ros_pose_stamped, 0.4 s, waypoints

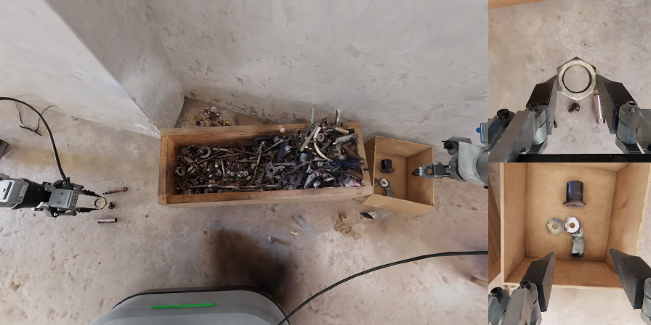R 351 -695 221, 15 -11 -98, -11 -99 9, 51. L 313 265 204, -3 -36 -93, -99 13 -2, 34. Camera 227 -158 868, 27 -1 -96, -5 -100 0
right_pose: {position: {x: 0.3512, y: -0.6952, z: 0.2207}, orientation: {x: 0.994, y: -0.052, z: 0.077, w: 0.049}}
right_gripper: {position: 0.0513}
left_pose: {position: {x: 0.3125, y: 0.2649, z: 0.2038}, orientation: {x: 0.649, y: -0.738, z: 0.128, w: 0.133}}
left_gripper: {position: 0.0339}

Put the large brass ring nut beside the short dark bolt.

right_pose: {position: {x: 0.3514, y: -0.6951, z: 0.2207}, orientation: {x: 0.994, y: -0.052, z: 0.077, w: 0.048}}
right_gripper: {position: 0.0515}
left_pose: {position: {x: 0.3110, y: 0.2694, z: 0.0862}, orientation: {x: 0.657, y: -0.723, z: 0.142, w: 0.163}}
left_gripper: {position: 0.0266}
